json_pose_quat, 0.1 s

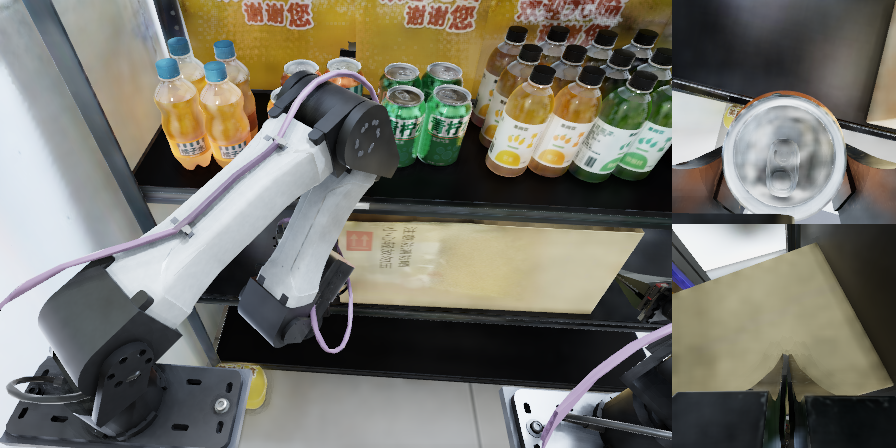R 356 -482 88, 93 29 -25, -28 8 -96, 0. L 272 132 64, 75 23 -62, 24 -97 -6, 65. Camera -115 36 702, 67 3 -74, 6 -100 2
{"right": {"position": [0.356, -0.482, 0.088], "rotation": [0.521, -0.597, 0.517, -0.324], "gripper": 0.000}, "left": {"position": [0.272, 0.132, 0.064], "rotation": [0.082, -0.894, -0.096, -0.430], "gripper": 0.065}}

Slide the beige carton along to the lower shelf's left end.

{"right": {"position": [0.356, -0.482, 0.087]}, "left": {"position": [0.251, 0.114, 0.128], "rotation": [0.082, -0.876, -0.149, -0.452], "gripper": 0.051}}
